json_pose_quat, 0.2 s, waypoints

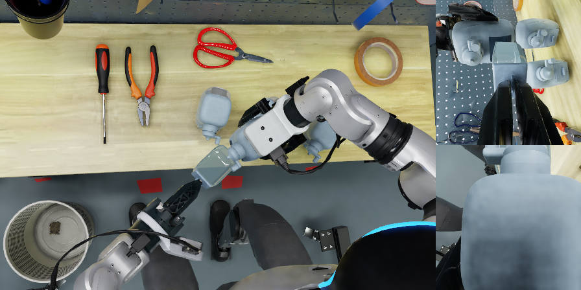R 231 8 153, -31 40 -86, 81 59 -1, 60. L 154 105 148, 69 -71 -18, -13 12 -98, 4. Camera 148 202 876, 10 -18 -98, 0 -98 18
{"right": {"position": [0.231, 0.008, 0.153], "rotation": [0.237, -0.441, -0.858, -0.114], "gripper": 0.060}, "left": {"position": [0.154, 0.105, 0.148], "rotation": [0.240, -0.290, 0.710, -0.596], "gripper": 0.004}}

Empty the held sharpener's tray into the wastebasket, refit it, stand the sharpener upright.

{"right": {"position": [0.232, 0.008, 0.153], "rotation": [0.235, -0.440, -0.859, -0.113], "gripper": 0.020}, "left": {"position": [0.157, 0.099, 0.152], "rotation": [0.244, -0.288, 0.700, -0.606], "gripper": 0.000}}
